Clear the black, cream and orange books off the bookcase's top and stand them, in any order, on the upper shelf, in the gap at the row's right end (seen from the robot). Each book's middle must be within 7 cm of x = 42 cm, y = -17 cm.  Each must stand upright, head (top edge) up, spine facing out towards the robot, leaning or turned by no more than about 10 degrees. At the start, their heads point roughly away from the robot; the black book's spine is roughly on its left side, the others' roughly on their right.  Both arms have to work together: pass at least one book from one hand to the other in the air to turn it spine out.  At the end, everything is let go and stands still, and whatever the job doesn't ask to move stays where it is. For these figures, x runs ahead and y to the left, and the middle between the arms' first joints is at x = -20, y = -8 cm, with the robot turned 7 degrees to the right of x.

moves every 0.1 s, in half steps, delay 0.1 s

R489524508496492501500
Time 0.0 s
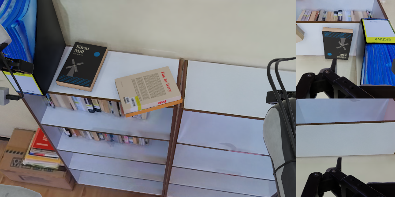C557 R588661350507588547401499517088e549618205 L407662380507587548401499516088e396618230

R479546516492486501500
R468570524486478503500
R463582533484472503500
R462588538484470503500
R473564531488476502500
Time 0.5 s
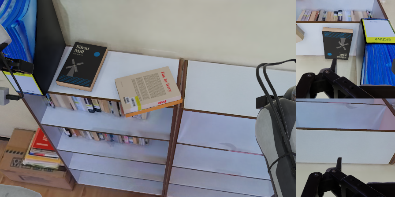C557 R583670352503591542400499508088e553615208 L407662380507587548401499516088e396618230

R473564531488478502500
R471566532488476502500
R465576533487474505500
R471562528491478504500
R469566530491478504487
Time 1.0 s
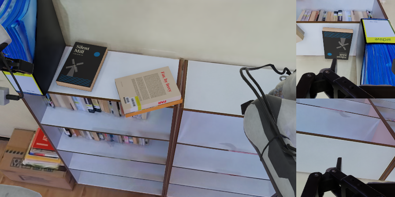C557 R577684356498594533400499494088e559606218 L407662380507587548401499516088e396618230

R465568531489476504487
R459578532489474504490
R466562527491480504500
R467566529491480504500
R463568529491480504500
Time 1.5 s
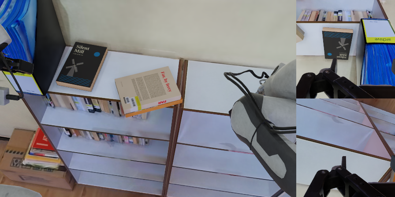C557 R570698360493597525402498480074e564598232 L407662380507587548401499516088e396618230

R457574532490478502500
R467560529492482501500
R465562529492482501500
R463564531492482501500
R455570533492480500500
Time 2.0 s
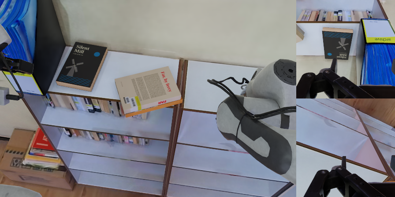C557 R563710363491598518405497469074e566594246 L407662380507587548401499516088e396618230

R465556531494484501500
R461560532494484499500
R459564532493484497500
R451572532495482497500
R458558528495486497500
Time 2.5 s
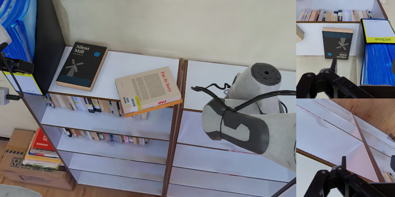C557 R555722365492599513408498460074e565591261 L407662380507587548401499516088e396618230

R454560527497486494500
R450562528499484492500
R440568527499484492500
R451556523499488494500
R448558524500488492500
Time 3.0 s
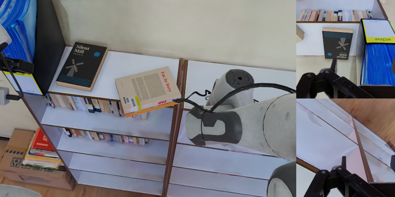C557 R547733367494599511413500452074e561592274 L407662380507587548401499516088e396618230

R444558525502488487500
R437560522503486485500
R435558520507486484500
R434554518508488486500
R440546517510488486500
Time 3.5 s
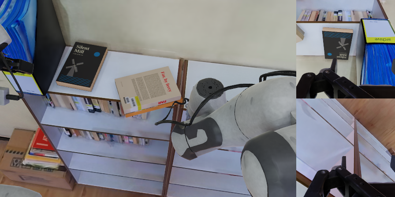C557 R535744368502599513419509442074e555594287 L407662380507587548401499516088e396618230

R442540517512488486500
R448532518514488485500
R452528517514490485500
R452522517517488485500
R448518518519486484500
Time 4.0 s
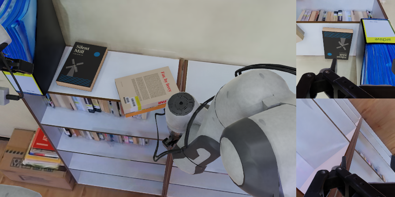C557 R526750368510598519425520436074e549597294 L407662380507587548401499516088e396618230

R448514518521484484500
R448510518523484483500
R455504519527484481500
R459500522529484480500
R457490522533480480500
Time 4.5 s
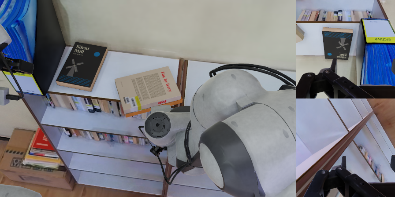C557 R516752367515593533436535431074e542599296 L407662380507587548401499516088e396618230

R453484523537478479500
R453476523541474480500
R451472523545472481500
R451466521546470483500
R453462521546470485500
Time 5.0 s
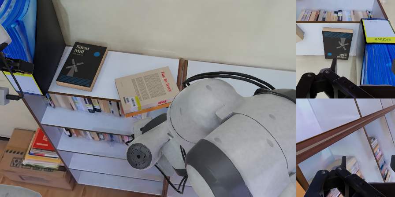C557 R508750369520581555454557432074e536600293 L407662380507587548401499516088e396618230

R457458518546468485500
R464456515546468487500
R467454510545468490500
R471452509545468490500
R473450509545468492500
